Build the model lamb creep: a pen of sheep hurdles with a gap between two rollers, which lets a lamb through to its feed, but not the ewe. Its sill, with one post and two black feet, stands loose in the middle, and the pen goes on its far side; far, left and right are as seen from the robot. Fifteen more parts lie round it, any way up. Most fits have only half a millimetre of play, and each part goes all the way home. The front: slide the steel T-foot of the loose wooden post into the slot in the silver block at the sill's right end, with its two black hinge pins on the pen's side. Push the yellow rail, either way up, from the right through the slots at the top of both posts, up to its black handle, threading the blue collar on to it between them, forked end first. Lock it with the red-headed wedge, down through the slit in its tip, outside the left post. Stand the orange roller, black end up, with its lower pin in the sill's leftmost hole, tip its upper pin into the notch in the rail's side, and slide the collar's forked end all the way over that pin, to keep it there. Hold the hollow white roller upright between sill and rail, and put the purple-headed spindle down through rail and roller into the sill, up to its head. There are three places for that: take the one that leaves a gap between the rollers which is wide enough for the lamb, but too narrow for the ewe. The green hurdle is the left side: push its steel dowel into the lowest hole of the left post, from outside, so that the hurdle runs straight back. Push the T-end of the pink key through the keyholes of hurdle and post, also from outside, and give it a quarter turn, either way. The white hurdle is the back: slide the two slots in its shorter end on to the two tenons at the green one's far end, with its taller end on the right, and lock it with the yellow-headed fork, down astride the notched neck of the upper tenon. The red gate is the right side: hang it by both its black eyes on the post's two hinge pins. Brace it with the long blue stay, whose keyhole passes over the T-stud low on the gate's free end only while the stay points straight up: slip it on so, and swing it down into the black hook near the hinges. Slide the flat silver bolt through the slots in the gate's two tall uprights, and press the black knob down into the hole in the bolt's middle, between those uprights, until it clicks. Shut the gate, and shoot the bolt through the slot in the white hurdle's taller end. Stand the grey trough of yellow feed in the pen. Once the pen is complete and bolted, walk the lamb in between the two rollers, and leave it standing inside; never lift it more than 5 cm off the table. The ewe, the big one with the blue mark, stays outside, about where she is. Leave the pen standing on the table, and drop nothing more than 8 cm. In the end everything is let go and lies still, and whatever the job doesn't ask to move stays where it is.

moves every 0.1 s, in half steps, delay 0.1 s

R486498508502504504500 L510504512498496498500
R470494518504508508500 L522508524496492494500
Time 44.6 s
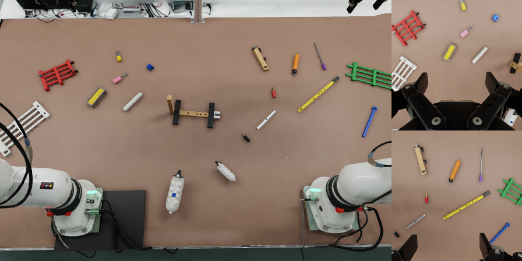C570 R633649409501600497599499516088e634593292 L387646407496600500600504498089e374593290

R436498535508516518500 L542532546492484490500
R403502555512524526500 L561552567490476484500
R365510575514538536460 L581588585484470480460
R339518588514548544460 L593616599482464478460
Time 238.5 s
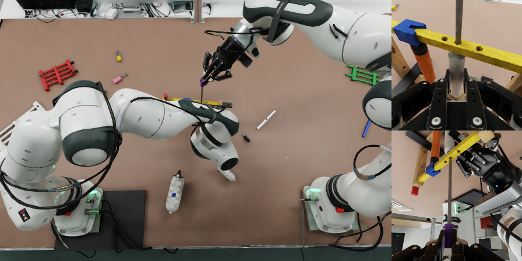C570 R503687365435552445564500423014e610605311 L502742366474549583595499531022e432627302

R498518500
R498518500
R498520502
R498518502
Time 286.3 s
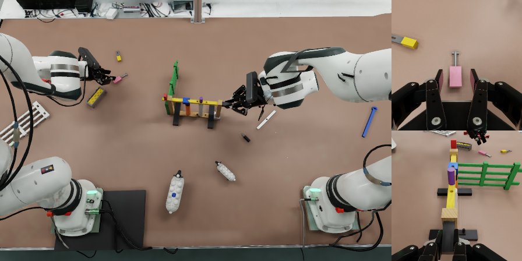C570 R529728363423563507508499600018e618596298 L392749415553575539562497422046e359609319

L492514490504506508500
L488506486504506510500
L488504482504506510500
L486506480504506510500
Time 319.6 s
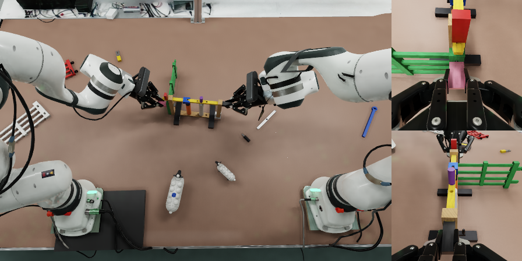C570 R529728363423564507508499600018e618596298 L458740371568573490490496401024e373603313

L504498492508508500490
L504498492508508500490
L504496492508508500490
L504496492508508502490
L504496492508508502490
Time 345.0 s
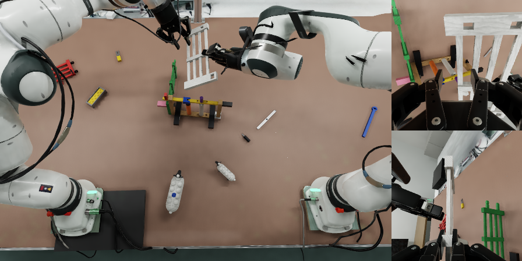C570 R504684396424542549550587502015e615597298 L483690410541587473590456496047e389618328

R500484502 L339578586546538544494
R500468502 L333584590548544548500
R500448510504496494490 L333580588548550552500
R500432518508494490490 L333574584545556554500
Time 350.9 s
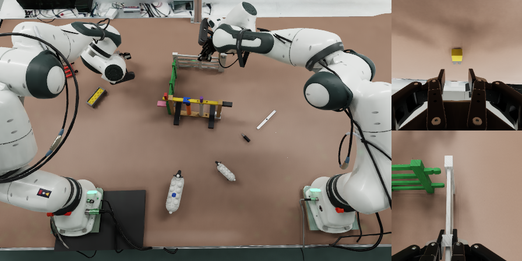C570 R501740432450586504510501600015e598642338 L394751447475564573405499468040e386622332

R500502494
R502500494
R502500494
R502502492
R504502492
R504502490
R504500488
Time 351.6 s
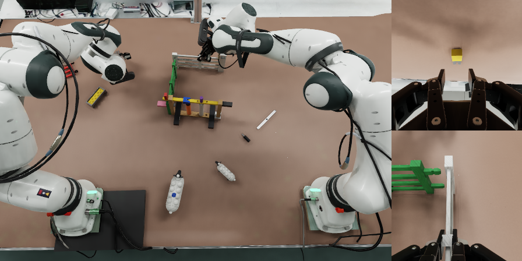C570 R500740432449586505510500600015e598642338 L394751447475564573405499468040e386622332

R504498488
R504498488
R504498486
R504498486
R504498484
R504498484
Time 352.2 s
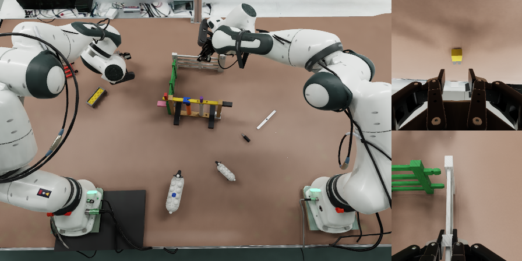C570 R500740432449586505510500599015e597642338 L394751447475564573405499468040e386622332

R504498482
R504498486
R506498488
R506498490
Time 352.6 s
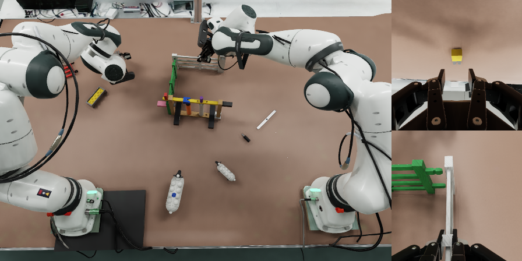C570 R500740431449586506510499599015e598641337 L394751447475564573405499468040e386622332

R504498490
R504496492
R504496494
R504496498
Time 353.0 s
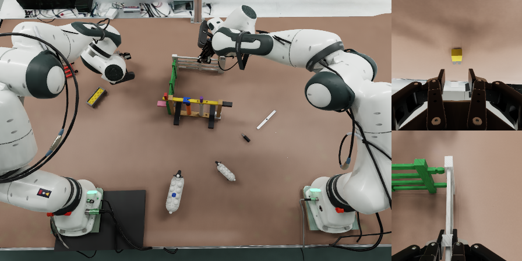C570 R500740430449586505510500599015e598640337 L394751447475564573405499468040e386622332

R502496500
R502498502
R500498504
R500498504
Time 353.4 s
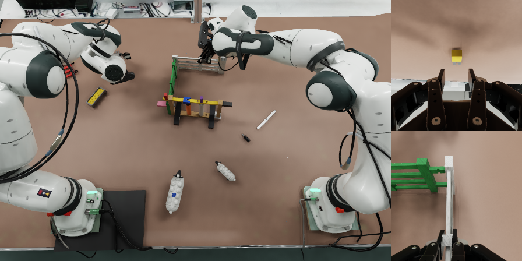C570 R501740429450586505510500599015e598639337 L394751447475564573405499468040e386622332

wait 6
R500500500
hold
R498500498
hold
R500500496
hold
R500502496
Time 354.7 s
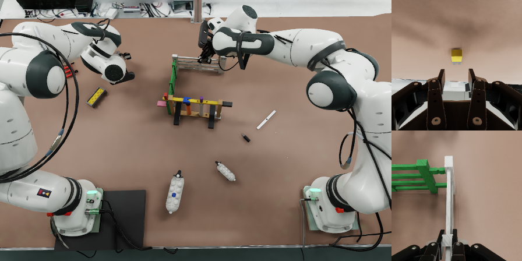C570 R500740430449586505510500599015e598639337 L394751447475564573405499468040e386622332

R500502494
R500502492
R502502492
R502502490
R502502488
R502502486
R502500486
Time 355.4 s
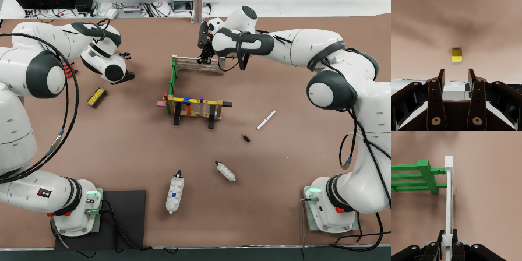C570 R500740429449586505510500599015e598639337 L394751447475564573405499468040e386622332

R502500488
R502500490
R502500492
R502500492
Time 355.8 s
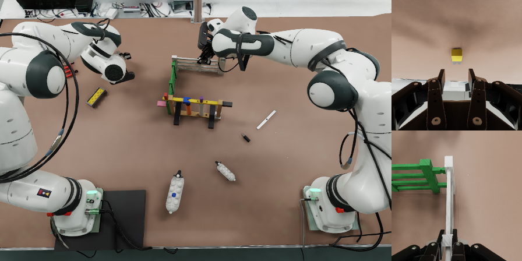C570 R500740428449586505510500600015e598638337 L394751447475564573405499468040e386622332

R502500494
R502500496
hold
hold
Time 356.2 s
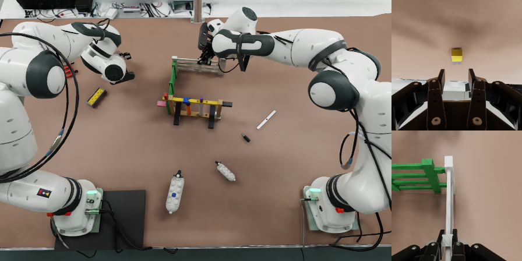C570 R500740427449586505510500600015e598637336 L394751447475564573405499468040e386622332

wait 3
R500500496
R498500490
R498500484
R498500480
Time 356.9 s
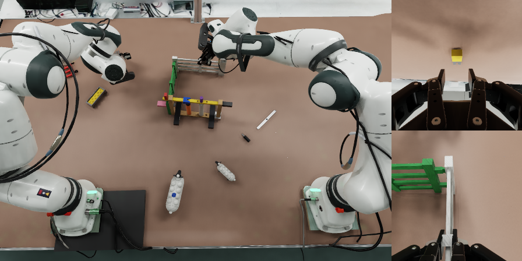C570 R500740427449586505510500599015e598637336 L394751447475564573405499468040e386622332

R496500476
R496500476
R496500478
R498498482
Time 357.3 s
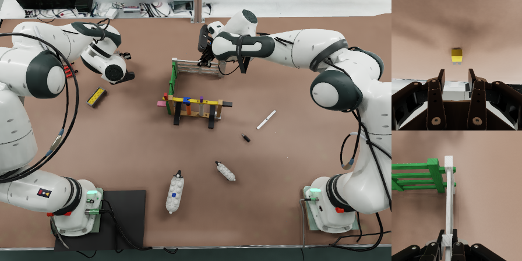C570 R500740424449586505511500599015e599635335 L394751447475564573405499468040e386622332

R498498484
R498498488
R496498490
R496500492
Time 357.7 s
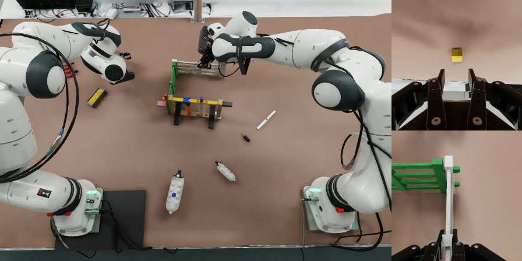C570 R500740423449586505510500599015e599634334 L394751447475564573405499468040e386622332

R496500492
R496500492
R496498494
R496498494
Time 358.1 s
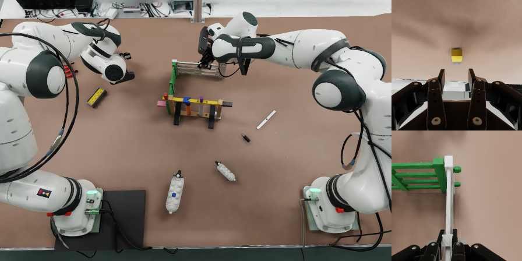C570 R500740422449586505511500599015e599633334 L394751447475564573405499468040e386622332

R496498496
R496498496
R496498496
R496500498
R496500498
R496500498
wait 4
L498508504
L496518510
L496528514
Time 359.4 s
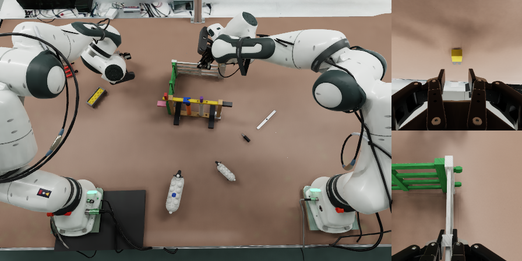C570 R500740422449586505510500599015e599633334 L393752447475564573405499468040e386622333

L494534518
L496534518
L498530516
L502520514
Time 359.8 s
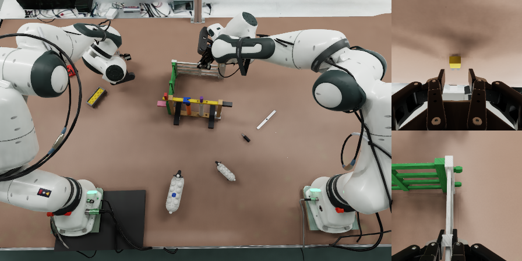C570 R500740421449586505510500599015e599633334 L392756448474564572406499467040e386625335

L502510510
L504504508
L502500506
L502500506
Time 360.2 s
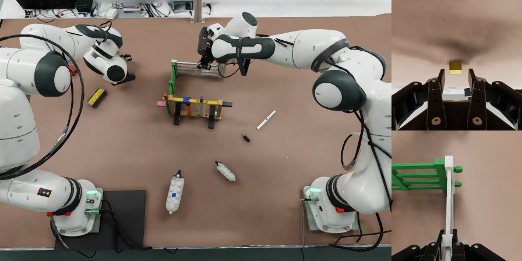C570 R500740421449586505510500599015e599633334 L392758449474565572406498467040e386627336

L502502506
L502502506
L502504504
L502504504
L502504504
L502504506
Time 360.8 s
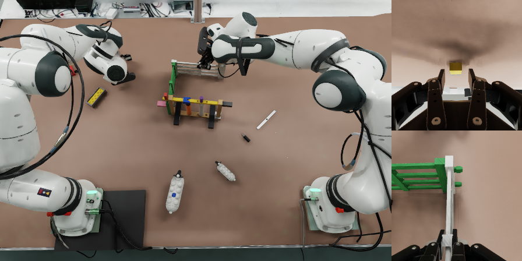C570 R500740421449586505510500599015e599633334 L392759450474565572406499467040e386628337

L502502506
L502502506
L502500504
L502500504502502498460
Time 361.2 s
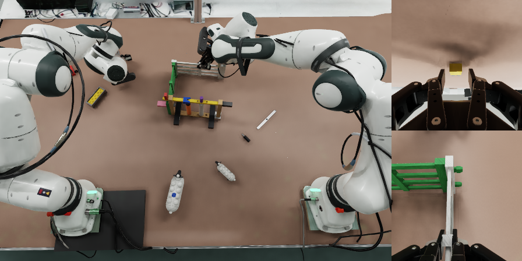C570 R500740421449586505510500599015e599633334 L392759450474565572406499467040e386628337

L502500502502502498460
L502500502502502498463
L502500500502500498480
L502500500502500500483
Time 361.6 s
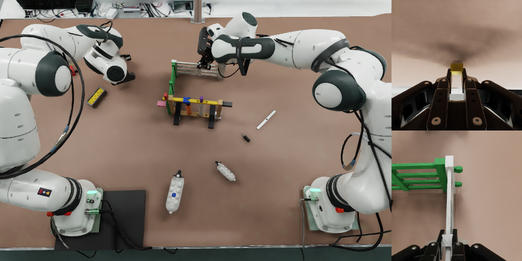C570 R500740421449586505510500599015e599633334 L392759450475564572405499468018e386628337

L502500500500500500483
L502500500500500500483
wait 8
L500484500
L500466500
L518438494502492488490
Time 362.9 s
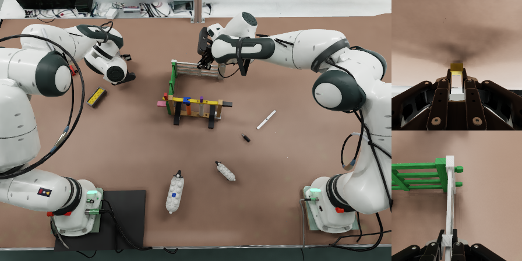C570 R500740421449586505510500599015e599633334 L392759451475564573405500468018e386628337

L536414486504484478490
L560406477506470460490
L572410465509460446490
L576422455509452438490
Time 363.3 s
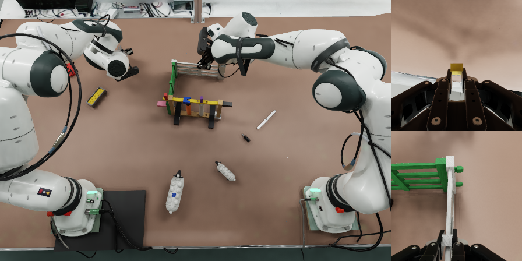C570 R500740421449586505510500600015e599633334 L399750452477564573409513460018e386624335

L574436451507448434490
L568444451507446432490
L564446453505444432490
L560448455505442432490
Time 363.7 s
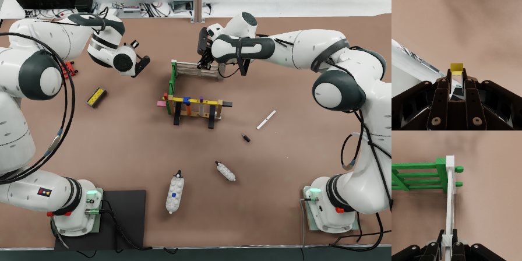C570 R500740421449586505510500600015e599633334 L413742449482567572431544442018e386619330

L560446457503442432490
L558446457503442432490
L556446457501442432490
L556446457501442432490
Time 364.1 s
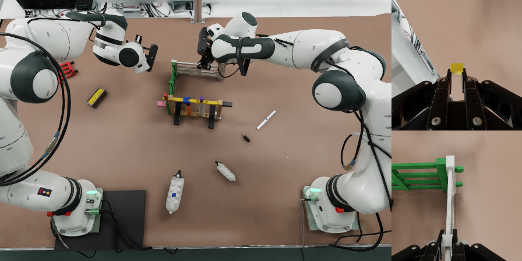C570 R500740421449586505510500600015e599633334 L424735446486570570469564430018e387616327

L556448459499440432490
L556448459499440434490
L558450459497440434490
L558450459497438434490
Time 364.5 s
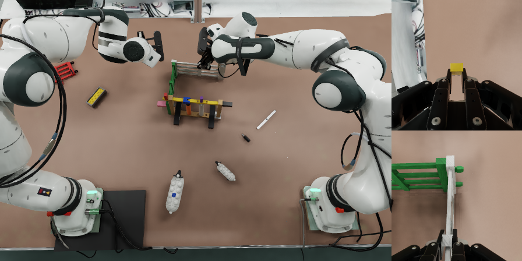C570 R500740421449586505510500600015e599633334 L435729443491573567514568428018e387613324

L558452459495438436490
L558452461495438438490
L558454463493440440490
L558456465493442444490
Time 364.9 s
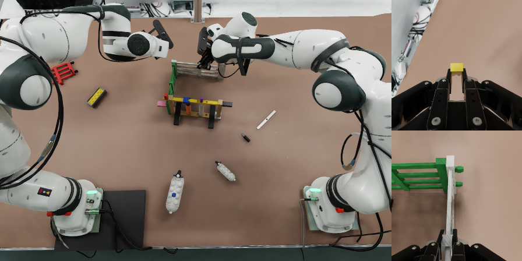C570 R500740421449586505510500600015e599633334 L446723440497577564557554438018e388611322

L556460467493444446490
L558462471492444450490
L560466473492444452490
L564472473492444454490
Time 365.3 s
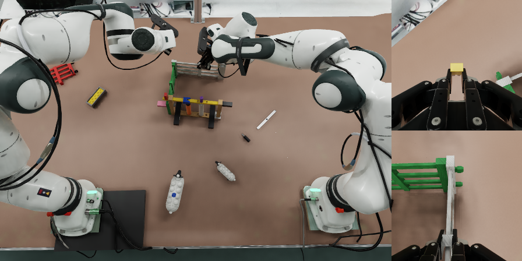C570 R500740421449586505510500600015e599633334 L456719436502579561584532457018e390610320

L566476473492446454490
L560490471492452460490
L552502472492458466490
L532514474492470478490
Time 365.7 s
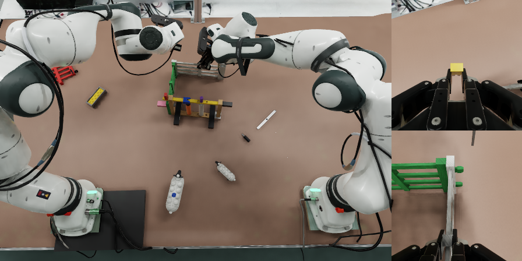C570 R500740421449586505510500600015e599633334 L467716432505580560597509479018e392610319

L518522478494480486490
L506524484494488494490
L498522488496492498490
L496518490
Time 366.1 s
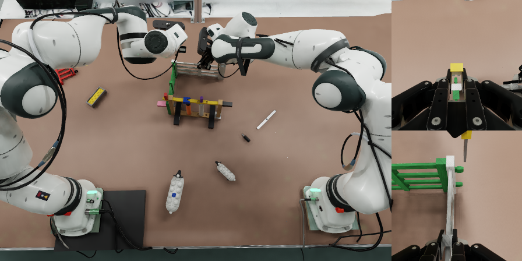C570 R500740421449586505510500600015e599633334 L471719429506581558599501488018e394611319

L494514492
L494508492
L494502494
L494500496
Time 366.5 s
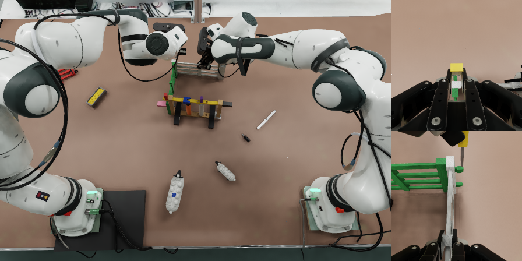C570 R500740421449586505510500600015e599633334 L471721428506582558599500490018e395612320

L494498496
L494498496
L494498496
L494498496
L496496496
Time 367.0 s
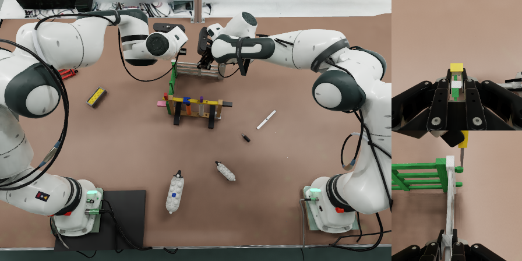C570 R500740421449586505510500600015e599633334 L471722428505582558599501490018e395612320

L496496496
L496496496
L496494496
L496494496
L496496496
L496496496
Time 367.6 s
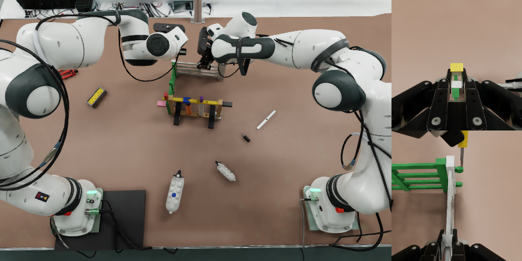C570 R500740421449586505510500600015e599633334 L471722428505581558600501490018e395612319

L498498496
hold
hold
hold
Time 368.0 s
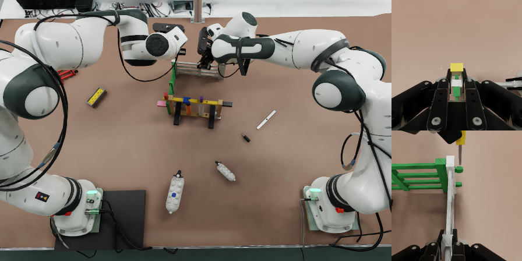C570 R500740421449586505510500600015e599633334 L470721427505581558600501490018e395611319

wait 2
L500504496
L500506492500502498490
L500508488
L500508486500502496490
L498504490
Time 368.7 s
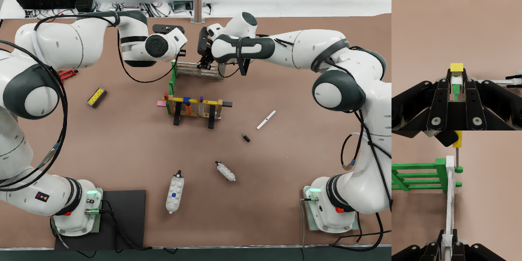C570 R500740421449586505510500600015e599633334 L470722426506582557600500490018e395611319

L498502494
hold
L498502496
L498502496
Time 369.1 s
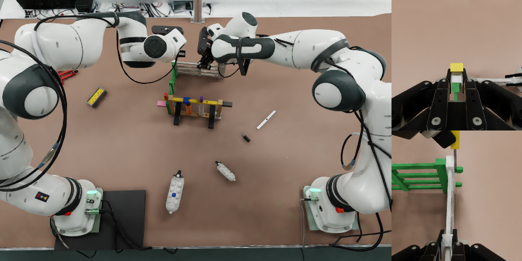C570 R500740421449586505510500600015e599633334 L470723426507582557600499491018e395611319

L500504496
L500504498
L500506498
L500506498
L500508498
L500508498
L500508498
L500508498
L500510498
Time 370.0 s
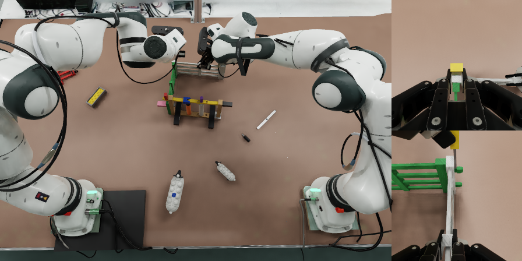C570 R500740421449586505510500600015e599633334 L470723426507582557600499490018e395611319

L500510498
L502510498
L502510500
L502510500
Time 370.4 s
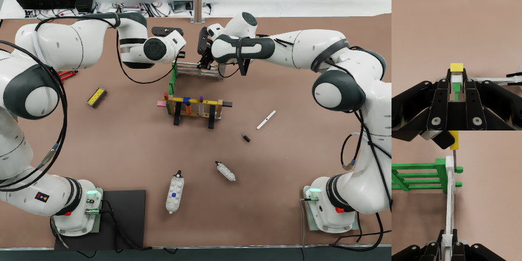C570 R500740421449586505510500600015e599633334 L470723425507581558599499490018e395611319

L502508500
L502508500
L502508500
L502508500
L502508500
L502508500
L504508500
L504506500
L504504500
L504504500
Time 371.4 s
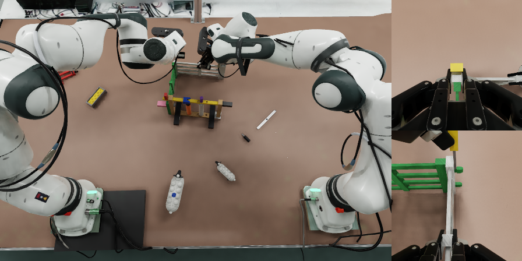C570 R500740421449586505510500600015e599633334 L470724425507581558599499489018e395611319

L504504500
L504504500
L504502500
L504502500
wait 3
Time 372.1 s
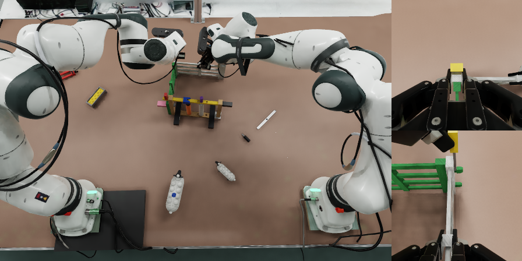C570 R500740421449586505510500599015e599633334 L470725425507581558599499490018e395611319

L502496500
L502496500
L502498500
hold
L502500500
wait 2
L502502500
L502502500498500500490
L502504500
L502504500
L500504500
L500506500
L500506500
L498506500
L498508500
L498510500
L498510500
L498510500
L498510500
L498510500
L498510500
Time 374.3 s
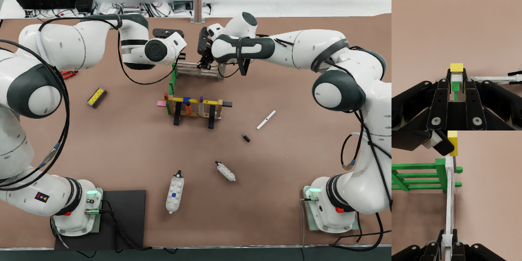C570 R500740421449586505510500599015e599633334 L470726425507582557599499490018e396612320

L498508500
L500504500
hold
hold
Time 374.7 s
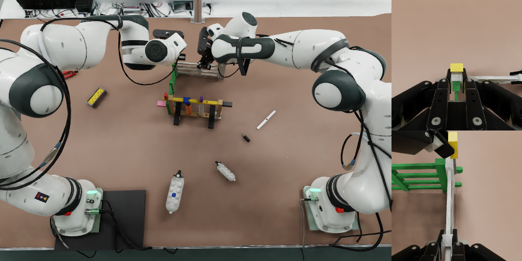C570 R500740421449586505510500599015e599633334 L470728425506582557599499490018e396613320

L500494500
L500494500
L500494500
L500494500
L500494500
L500494500
L500494500
L500502500498502500490
L500508500
L500512500
L500516500496502500490
L500518500
L500520500
L500520500
L500520500
L500520500
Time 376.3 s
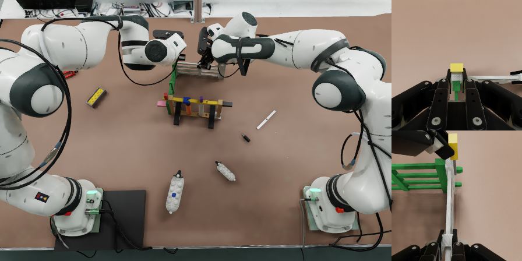C570 R500740421449586505510500599015e599633334 L470728425507582556599499490018e396613321

L500520500
L500520500
L500520500
L500518500
L500512500
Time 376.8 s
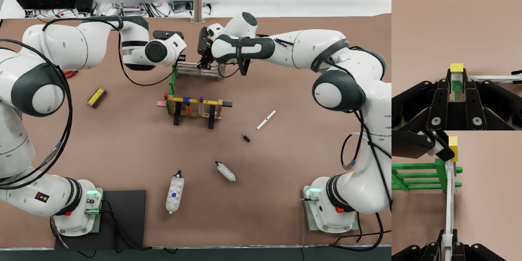C570 R500740421449586505510500599015e599633334 L470730425507583556599499490018e396613321

L500506500
hold
hold
R500500498498500500526 L500502498498500502514
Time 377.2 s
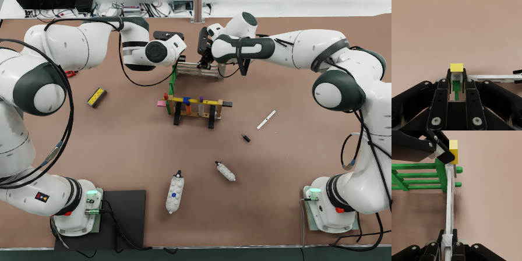C570 R500740422449586505510500599015e599633334 L470731425507583556599499489018e396614322

R500500498498500500526 L500502498498500500512
R500500498498500500526 L500502498498498500512
R500500498498500500518
R502502500498500500506 L494490508
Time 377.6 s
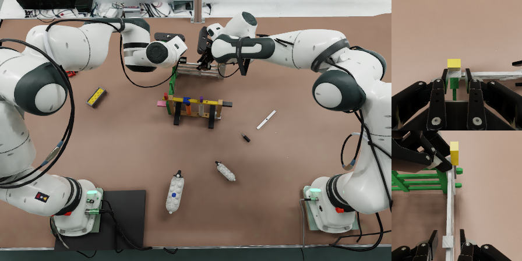C570 R499739421449586505510500599038e599633334 L471733424507584554599499488030e397615322

R504504498 L492482512
R504504498 L492482512
R504504498 L494484508
R504504500 L496488502
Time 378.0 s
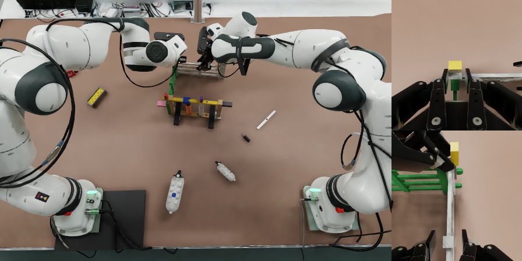C570 R499739421449586505510500599041e599633334 L471732425507584554599498489030e397615323

R504504500 L496492498
R502502502 L496494496
L496496494
L496500494
